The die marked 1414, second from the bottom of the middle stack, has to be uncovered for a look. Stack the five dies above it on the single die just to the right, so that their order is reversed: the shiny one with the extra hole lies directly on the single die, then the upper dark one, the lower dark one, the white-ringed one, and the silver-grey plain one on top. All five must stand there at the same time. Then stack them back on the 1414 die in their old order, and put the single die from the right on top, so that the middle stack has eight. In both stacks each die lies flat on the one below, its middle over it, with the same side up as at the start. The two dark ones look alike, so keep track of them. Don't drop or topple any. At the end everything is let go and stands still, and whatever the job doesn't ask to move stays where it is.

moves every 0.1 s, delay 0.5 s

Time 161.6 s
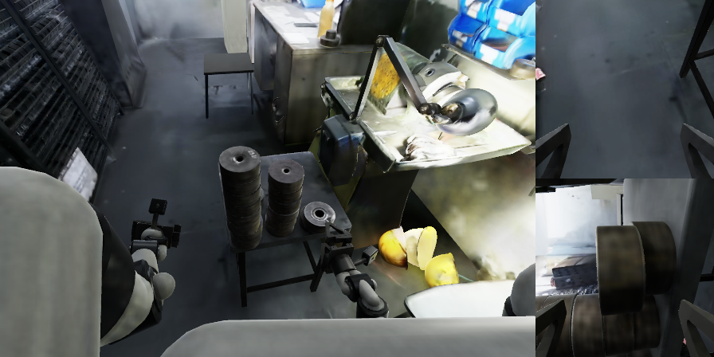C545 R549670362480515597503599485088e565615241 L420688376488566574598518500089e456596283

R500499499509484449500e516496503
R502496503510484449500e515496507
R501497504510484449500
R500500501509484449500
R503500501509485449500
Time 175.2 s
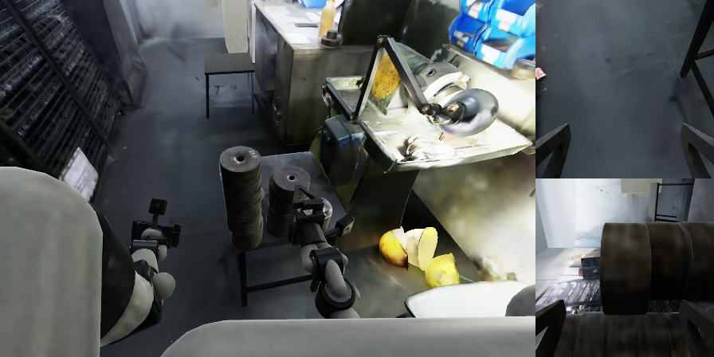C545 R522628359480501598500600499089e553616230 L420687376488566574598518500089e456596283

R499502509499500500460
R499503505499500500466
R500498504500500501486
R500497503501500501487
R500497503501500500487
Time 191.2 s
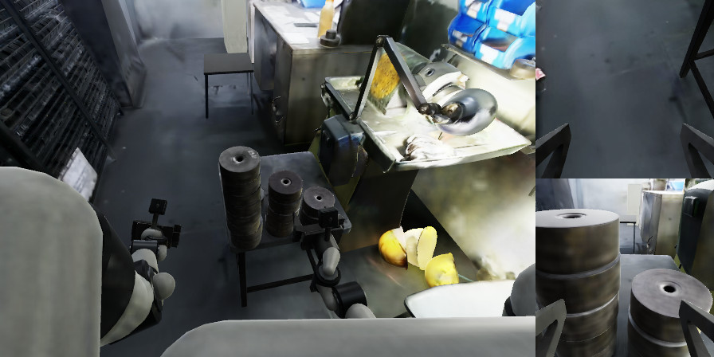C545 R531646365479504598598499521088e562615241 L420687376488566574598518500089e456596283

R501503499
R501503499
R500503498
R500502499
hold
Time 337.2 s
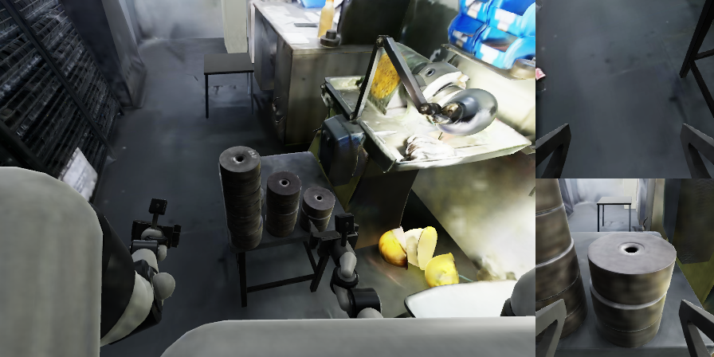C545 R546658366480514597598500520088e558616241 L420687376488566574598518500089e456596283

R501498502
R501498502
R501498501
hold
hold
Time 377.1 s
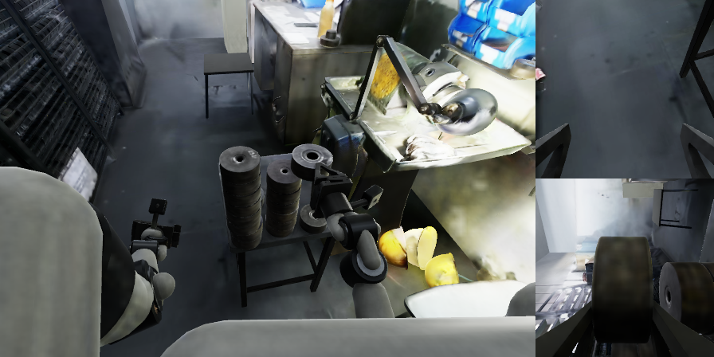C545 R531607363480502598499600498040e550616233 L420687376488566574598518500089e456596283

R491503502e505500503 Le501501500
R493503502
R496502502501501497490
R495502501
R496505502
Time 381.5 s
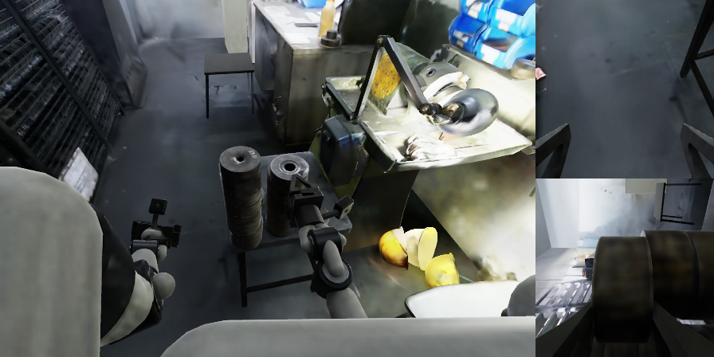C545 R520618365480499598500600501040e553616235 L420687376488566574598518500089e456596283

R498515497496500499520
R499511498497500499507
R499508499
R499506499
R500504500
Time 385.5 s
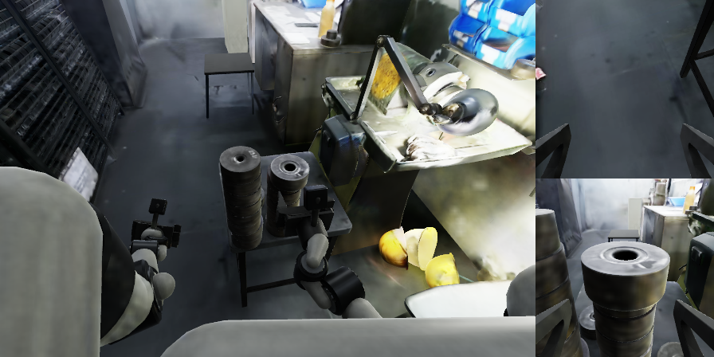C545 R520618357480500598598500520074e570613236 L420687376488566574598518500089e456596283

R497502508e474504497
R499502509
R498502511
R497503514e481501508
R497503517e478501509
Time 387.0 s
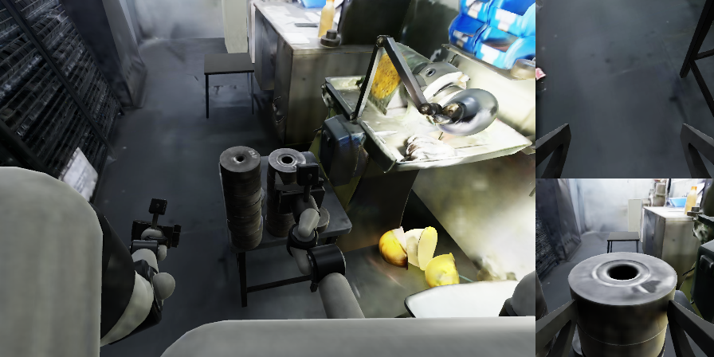C545 R518617371480499598598501520069e549616241 L420687376488566574598518500089e456596283

R509514472495501499500
R509516473494501499500
R510524487495500499520
R513531498495500499520e494501493
R516535502495500499512e492501497
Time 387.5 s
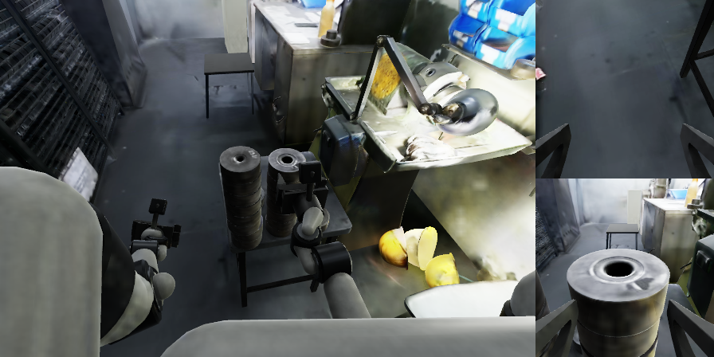C545 R519617369480505598598500520070e551616239 L420687376488566574598518500089e456596283

R506525500496500500500
R507522501497499500500
R512528503497499500500
R516536504495500499500
R506522502497500500500
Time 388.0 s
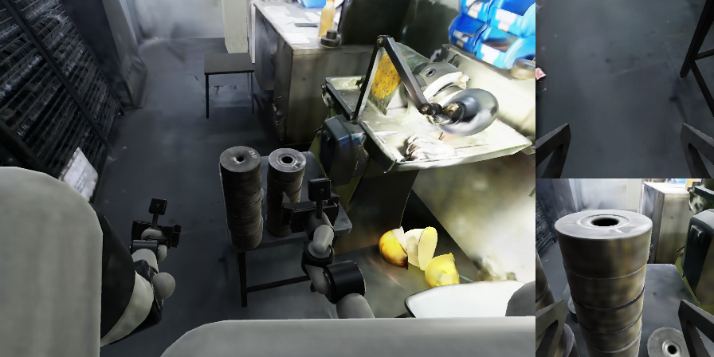C545 R525627362481514597598499519088e554616231 L420687376488566574598518500089e456596283

R507516505499500500500
R511525505497500500500
R516535505495500499500
R508520503
R508517505498499500500
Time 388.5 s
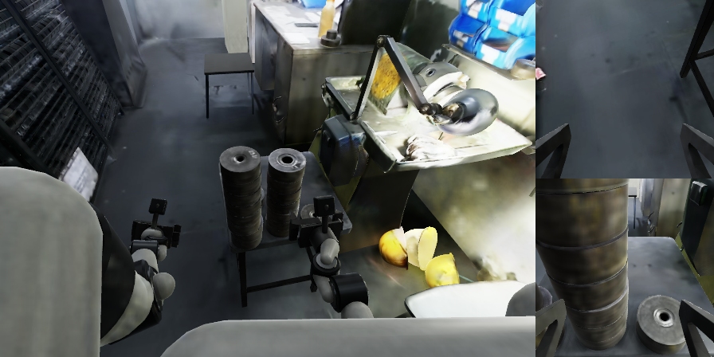C545 R531643362481522596598499520088e553616231 L420687376488566574598518500089e456596283

R511524506497499500500
R517533506496500499500
R508521503
R507518505498500500500
R510521506497500500500
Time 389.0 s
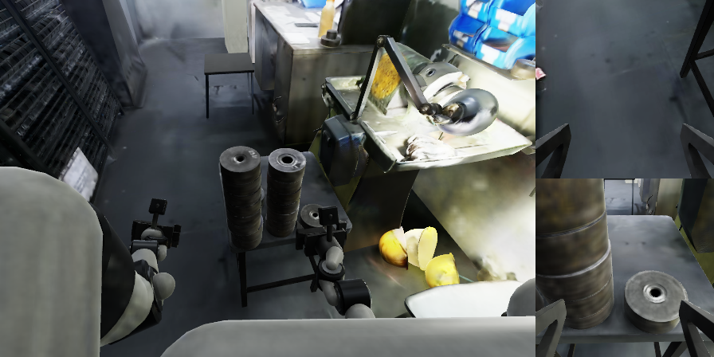C545 R536654363481528594598500520088e554616235 L420687376488566574598518500089e456596283

R513525506497500500500
R510521504498500500500
R504509504
R504505505499500500500
R504508504
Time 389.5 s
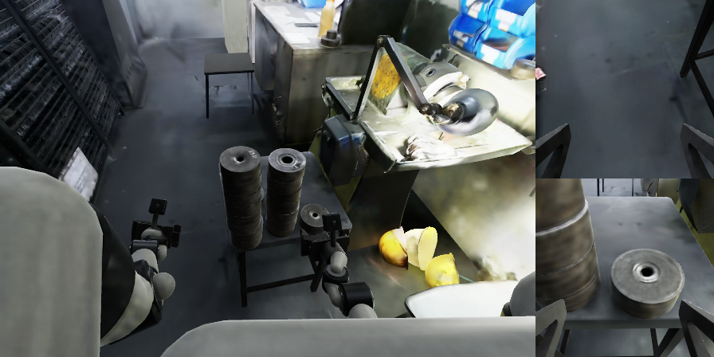C545 R542667364481533592598500520088e555616239 L420687376488566574598518500089e456596283

R506509505498500500500
R504509503
R503506503499500500500
R503506503
R503506503499500500500
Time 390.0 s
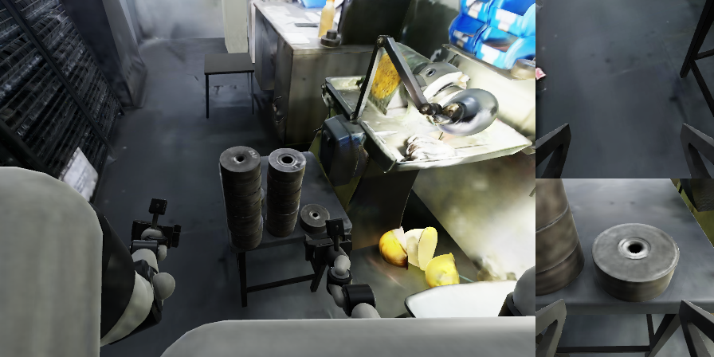C545 R546675365482537591598500520088e556616244 L420687376488566574598518500089e456596283

R503505503
R502503503
R501501503
R500499503
R501498503
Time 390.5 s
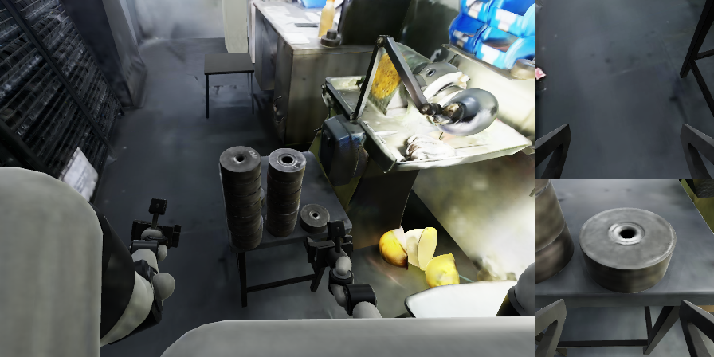C545 R548679366482540590598500520088e556616247 L420687376488566574598518500089e456596283

R500499502
R500499502
hold
hold
hold
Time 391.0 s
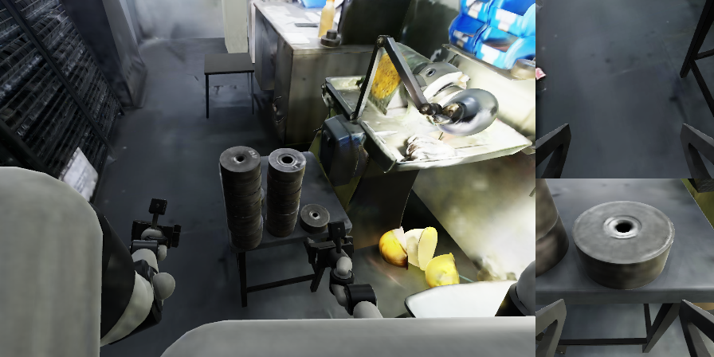C545 R548681366482541589598500520088e556616248 L420687376488566574598518500089e456596283

hold
R498499510
R497498520
R496495527
R496492529
R497495522
R498497516
R500499509
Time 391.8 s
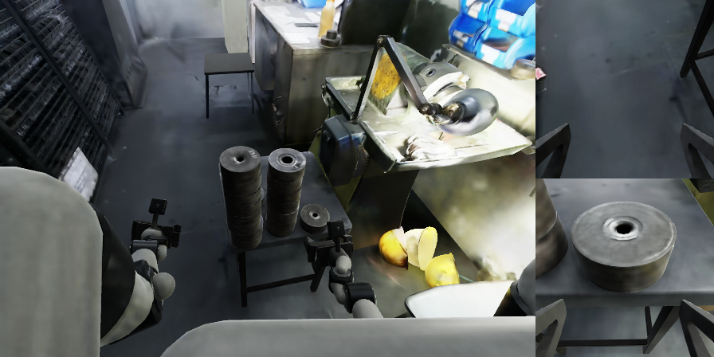C545 R548681368482541589598501520088e556615251 L420687376488566574598518500089e456596283

R500500505
R501499504499500499500
R501499503
R501498503500500498482
R501499502500500499482
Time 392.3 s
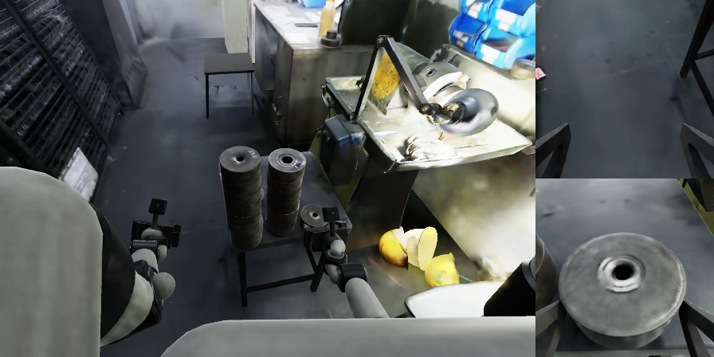C545 R546679378481540590598501520089e555613261 L420687376488566574598518500089e456596283

R500498503500500499483
R500498503
R501499498
R502498493
R504499487
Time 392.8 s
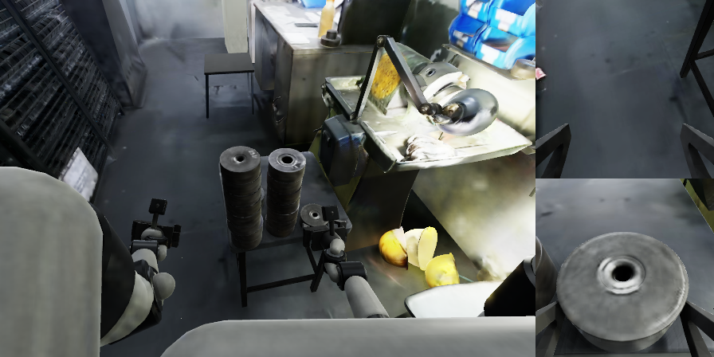C545 R546680379481541589598501520090e554612263 L420687376488566574598518500089e456596283

R505496485
R504498484
R504498485
R503498489
R503498492
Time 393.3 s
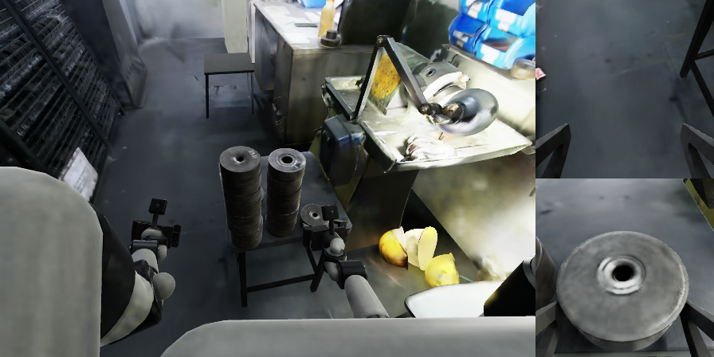C545 R546680378482543589598501520089e554613261 L420687376488566574598518500089e456596283

R502498496501500500514
R502498497
R503500488
R505503480
R505505482
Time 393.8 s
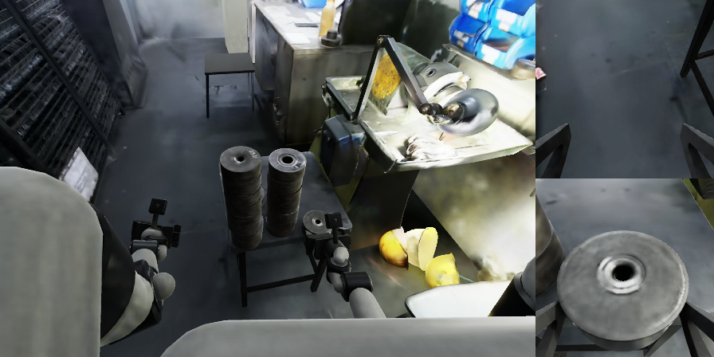C545 R547680372482543589598501520089e555615253 L420687376488566574598518500089e456596283

R503511480498502504500
R502507482498504508500
R502506484498504509500
R502507485498503507500
R501507486498502506500
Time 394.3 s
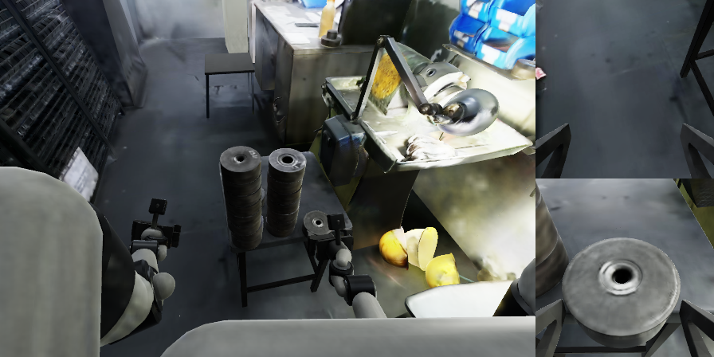C545 R548678369482541590598500520089e556616249 L420687376488566574598518500089e456596283

R500506490495509523500
R501505494492517539500
R497502497496512527500e488501498 Le501501500
R494500498499503509500e504500498 Le501501500
R498503496496508519500
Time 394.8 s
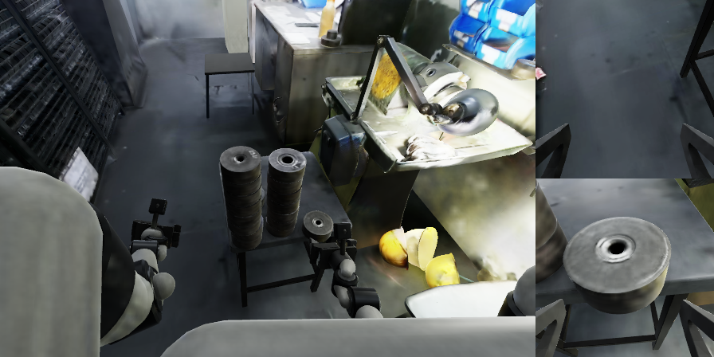C545 R549679363482540590598509515089e555616244 L420687376488566574598518500089e456596283

R503505495496509518500e497501498 Le501501500
R501502497499504508500e504500498 Le501501500
R496502497497508519500
R502504496496509518500e497500499 Le501501500
R503504497497505508500e504501499 Le501501500
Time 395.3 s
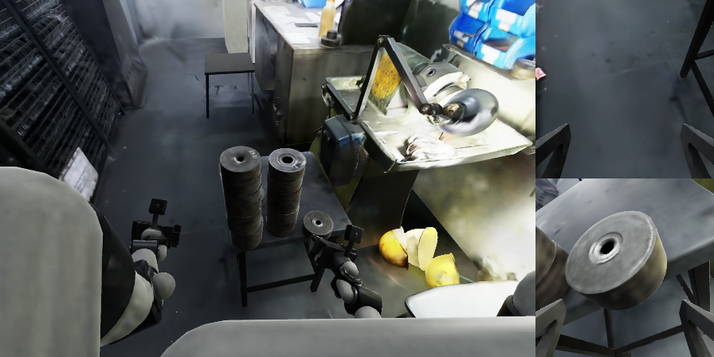C545 R549680362481541589588547497089e550617243 L420687376488566574598518500089e456596283

R497502497e511500498 Le501501500
R502502497496508518500
R503503497496508518500e498500500 Le501501500
R501503497498504508500e504500499 Le501501500
R498503498496509519500
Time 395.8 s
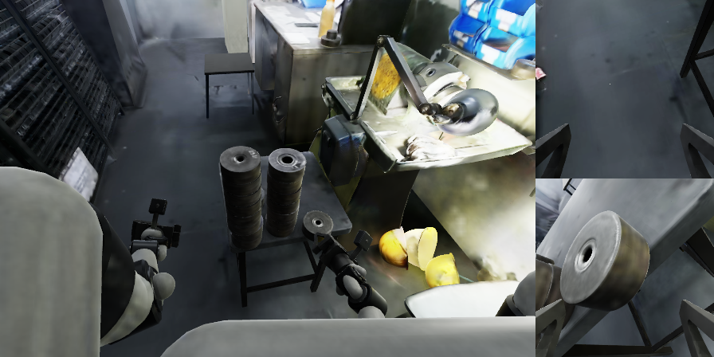C545 R550680362482541590571569483089e549617243 L420687376488566574598518500089e456596283

R501504496496509518500e497500501 Le501501500
R502505496498504508500e504501499 Le501501500
R496504497496508520500
R502505496495508518500e497500501 Le501501500
R501504497498504508500e505501499 Le501501500
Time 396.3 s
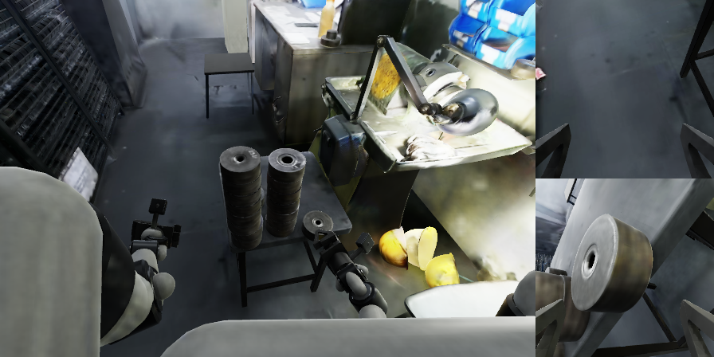C545 R549679362482540590553581475089e550617244 L420687376488566574598518500089e456596283

R495503498e511501497 Le501501500
R502505495495508518500
R502504497503508519500
R500502501514504511500
R494503501518500505500
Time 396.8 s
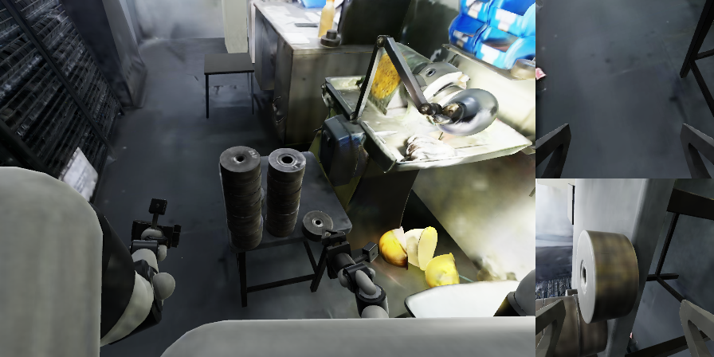C545 R551679362482540590526590465089e549616245 L420687376488566574598518500089e456596283

R498503500518500503500
R501499503519500503500
R502500502519499503500
R502501501510500501500
R505501500
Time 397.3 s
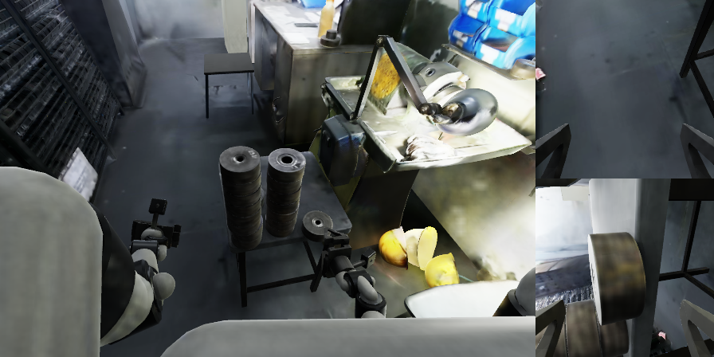C545 R550679363481527595505596474089e550616247 L420687376488566574598518500089e456596283

R503501499
R502503497
R502504497
R502503498
R502502498
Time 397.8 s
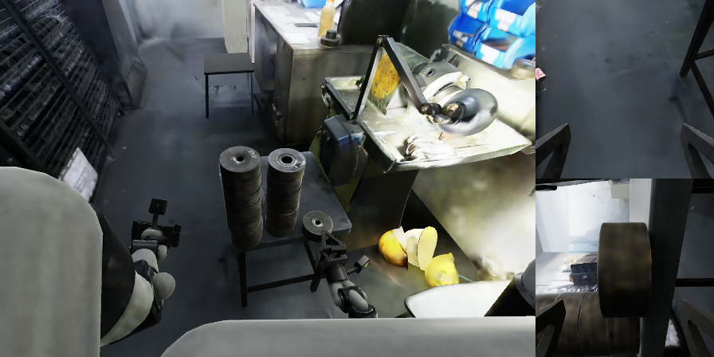C545 R548679364480500598499600499089e553615254 L420687376488566574598518500089e456596283

R502502498
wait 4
R499502505500499500486
R498503510500499500486
R499501513501500500493
R499496515
R498496512502500501460
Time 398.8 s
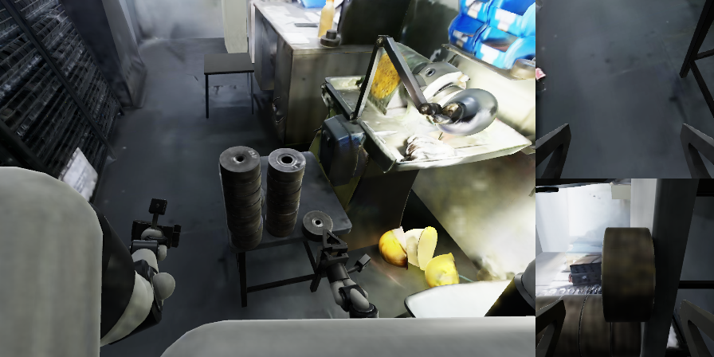C545 R548679364480501598500600499089e553615254 L420687376488566574598518500089e456596283

R496497509501499501460
R496497506501500501465
R496499503500500500486
R496499502500500501487
R496500502500500501487
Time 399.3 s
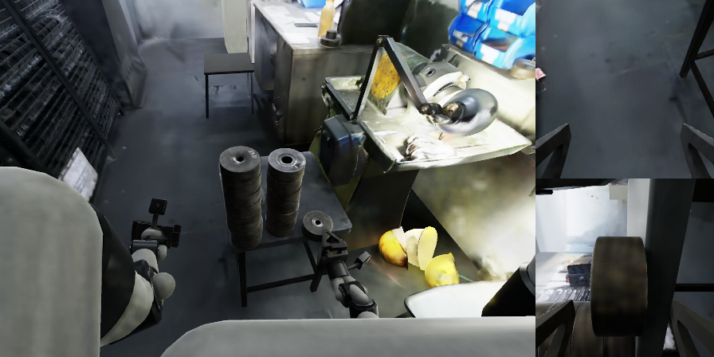C545 R550681367480502598501600499068e554614259 L420687376488566574598518500089e456596283

R495492506
R494482512
R495485510
R497488508
R497489507503500501490
R497489507503500501490
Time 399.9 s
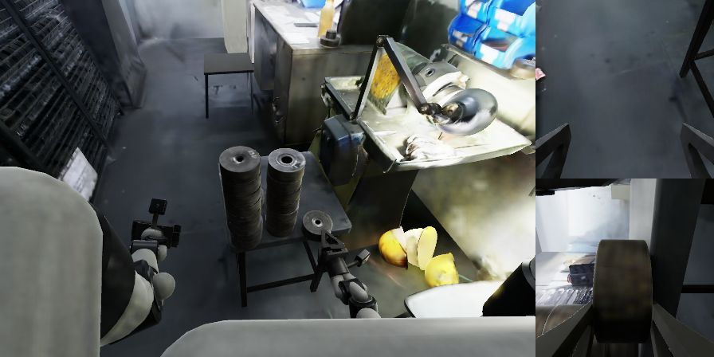C545 R549680369480501598501600499041e555613261 L420687376488566574598518500089e456596283

R497490507503500501490
R497490507503500501490
R497490507503500501490
R497490507503499501490
R498491507503499500490
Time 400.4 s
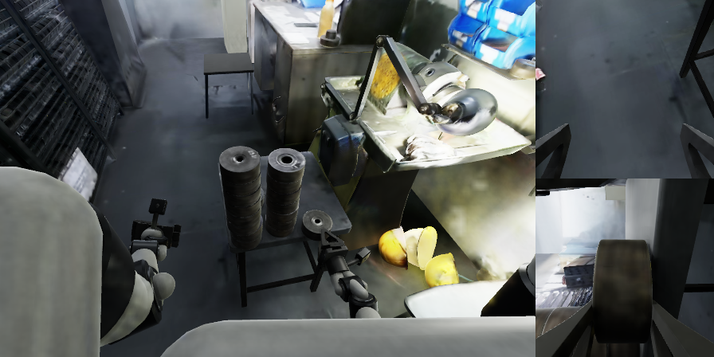C545 R549679369480504598501600496041e553614259 L420687376488566574598518500089e456596283

R498491507503500500490
R499491506503500500490
R499492506
R499492506
R499492505
R500492505
R501493505
R502493504
R501493504
R501493504
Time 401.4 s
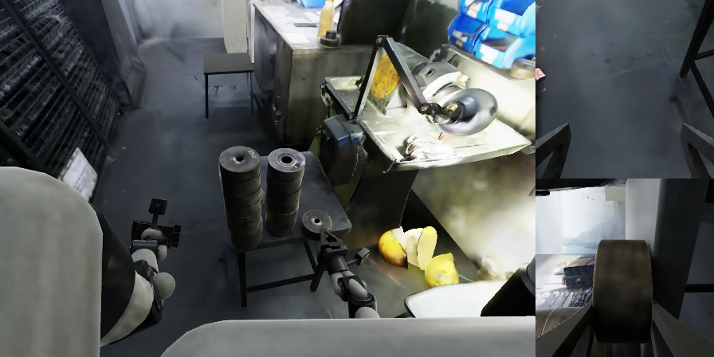C545 R549679369481504598501600496041e553614259 L420687376488566574598518500089e456596283

R501494504
R501494504
R502495503
R501497503
R502498502
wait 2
R501502499
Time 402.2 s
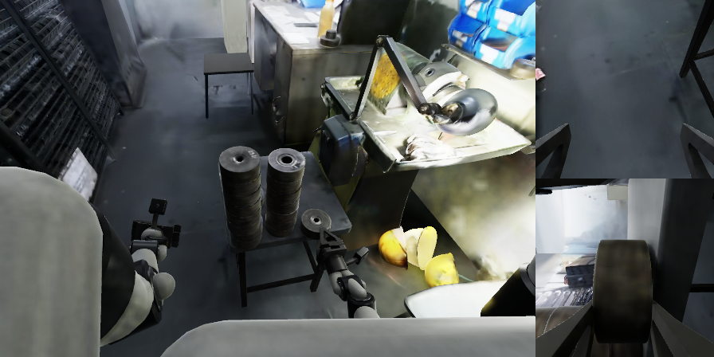C545 R548678370480503598501600497041e553614259 L420687376488566574598518500089e456596283

hold
hold
hold
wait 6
R500495498
R500491497
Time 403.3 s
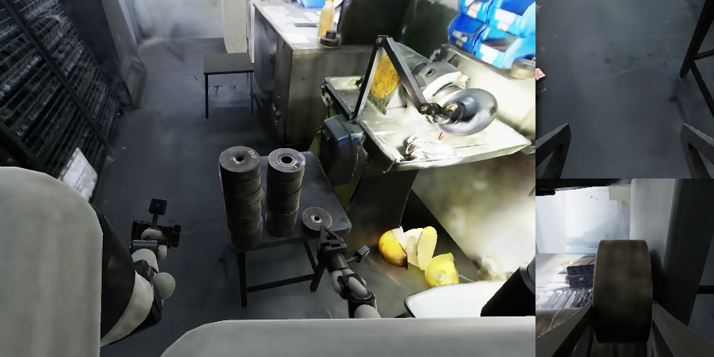C545 R549677370481502598501600498041e553614259 L420687376488566574598518500089e456596283

R501479493
R499472489
R499463484
R499460482
R499477487e498502475 Le501501500
R498476492
R496469494497498500490
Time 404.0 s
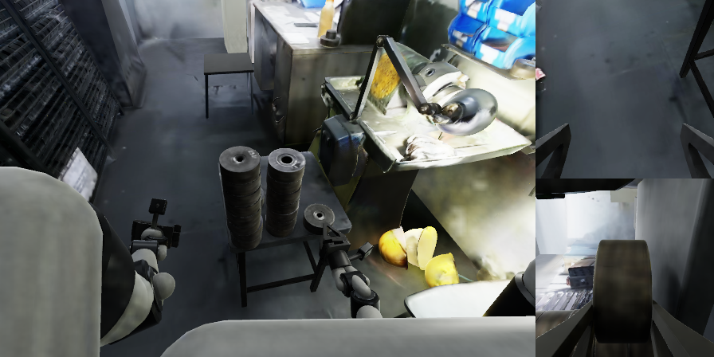C545 R550671370481502598501600499041e552615253 L420687376488566574598518500089e456596283

R498452495
R497463501e501500491 Le501501500
R496462501
R494463498
R498474496e503500491 Le501501500
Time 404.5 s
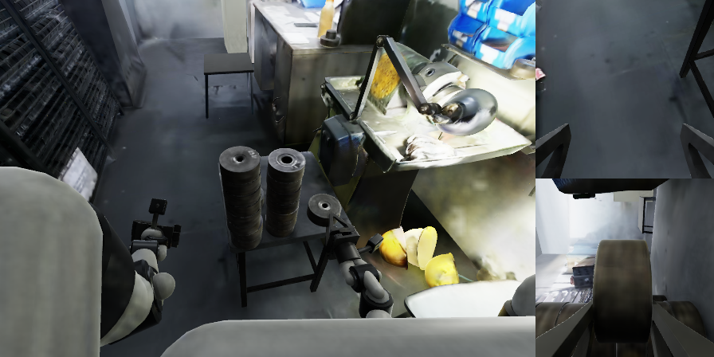C545 R550655365481503598501600497040e549617240 L420687376488566574598518500089e456596283

R497466498
R495459498
R497448498
R497441499
R495462500e503500501 Le501501500
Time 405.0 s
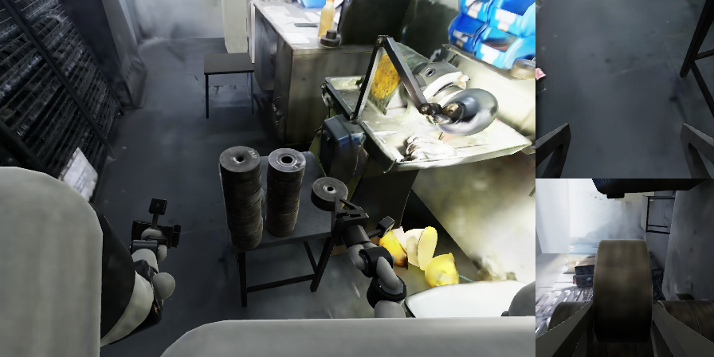C545 R551636366481503598501600497041e548617235 L420687376488566574598518500089e456596283

R496464500
R495462498
R494450497
R479454499503500501490
R465466498503498498490e568489508
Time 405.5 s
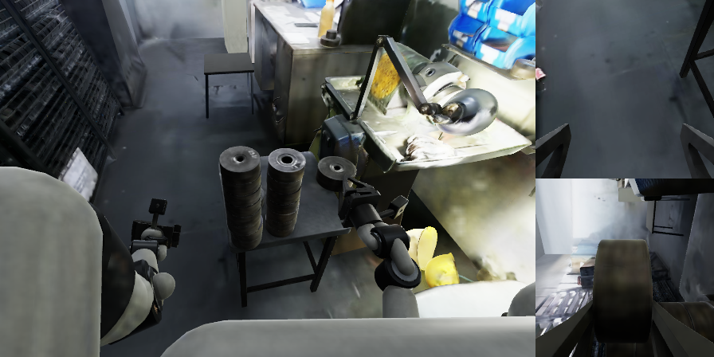C545 R551616366481502598501600498041e550616235 L420687376488566574598518500089e456596283

R464488495500496496490
R470503495498498496490
R476505497499502496490
R479500499500503496490
R480499499501502497490
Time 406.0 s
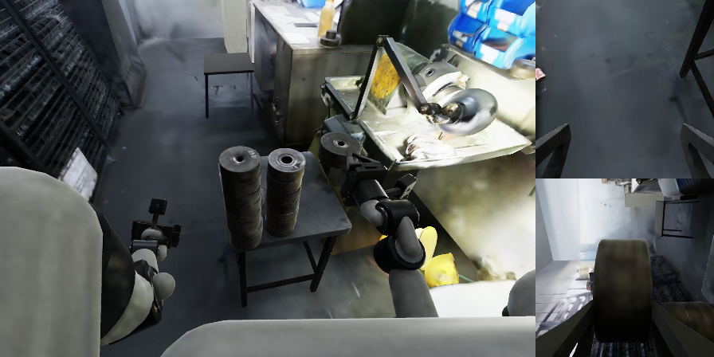C545 R547599366484501599497600499040e564615237 L420687376488566574598518500089e456596283

R485499501502501497490e493501505
R489501501502502497490
R493500501502503498490
R496497501503503499490
R498494501503502499490e504499505
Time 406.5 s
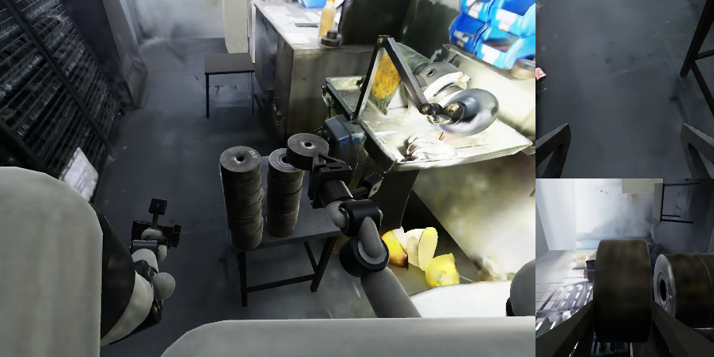C545 R528600364479503598498600496041e571613241 L420687376488566574598518500089e456596283

R502497501502502498490e508498506
R504500502502502497490
R503502502502502497490
R503503502502502498490
R503501502502502498490e507498504
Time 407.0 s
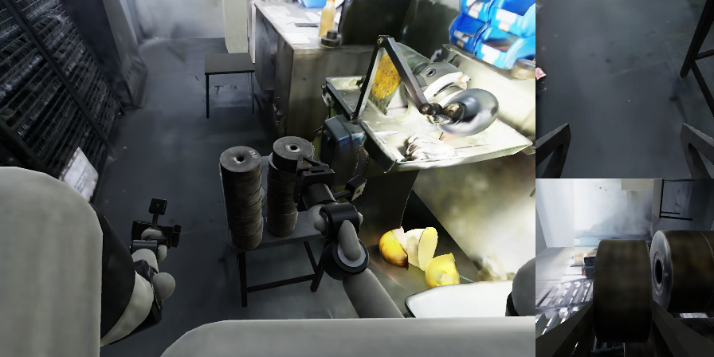C545 R521603364479504598499600496041e568613243 L420687376488566574598518500089e456596283

R503497501503502499490e509497505
R504494502503501497490
R503493501503501497490
R503493501503501497490
R504494501502501497490
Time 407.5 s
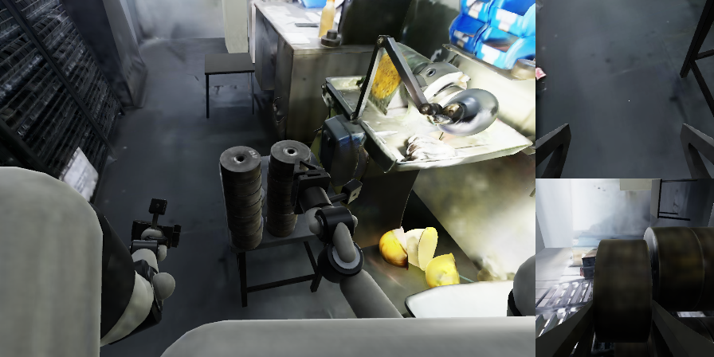C545 R520606364479504598499600495041e570613244 L420687376488566574598518500089e456596283

R504494501502501498490
R504494500502501498490
R503495500
R502496500
hold
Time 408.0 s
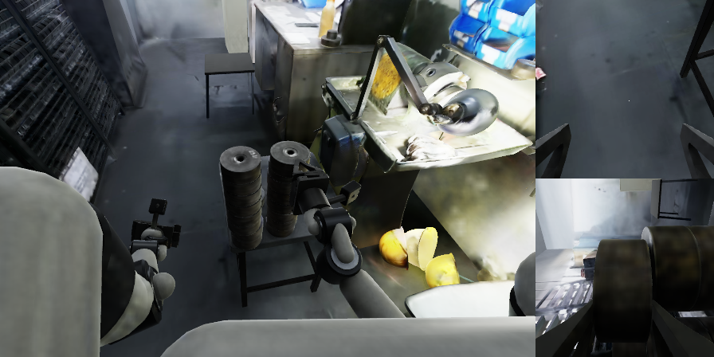C545 R520606364479504598499600496041e573612245 L420687376488566574598518500089e456596283

hold
hold
hold
hold
R500502501
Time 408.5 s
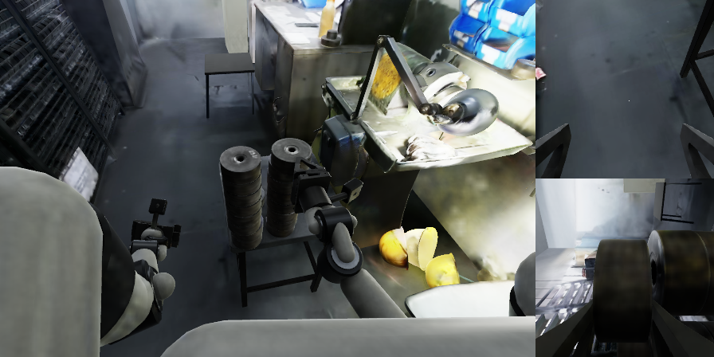C545 R521605364480502598501600498041e573612245 L420687376488566574598518500089e456596283

R501503503
R501508503
R500514502
R498516500e508497503
R498516498e509497502
R500515499
R500518498
R500517498
R500516498
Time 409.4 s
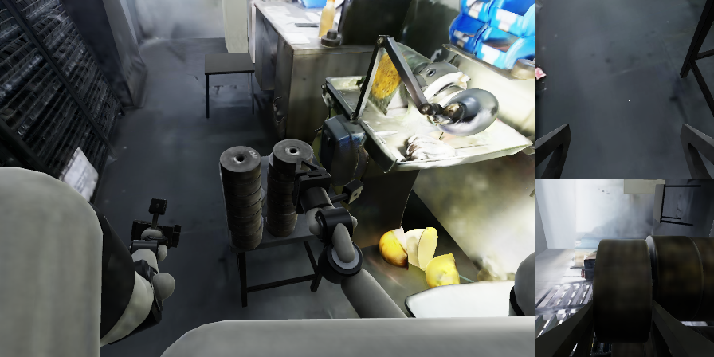C545 R522607365480502598501600498041e573612246 L420687376488566574598518500089e456596283

R500516498497500499490
R500516498497500499490
R500515498496500499490
R500515498496500499490
R500514498496500500490
